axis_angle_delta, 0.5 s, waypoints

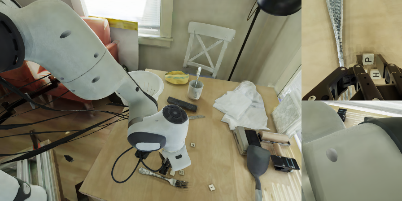R 516 -137 20, -1 0 -100, 82 57 0, 29. Camera 319 -344 683, 37 62 -70, 85 -52 -1

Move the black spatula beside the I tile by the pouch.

position: 0.4 -0.3 4.3; rotation: 0.38 -0.47 0.80 0.5; gripper: 2.9
